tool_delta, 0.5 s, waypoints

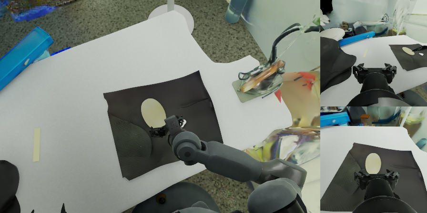R 9 1105 293, -25 82 51, 90 0 44, 102. L -386 981 -44, -16 60 78, 98 1 20, 102. Camera 1159, 0 95 31, 100 0 0

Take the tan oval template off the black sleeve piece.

R498486520499498502500
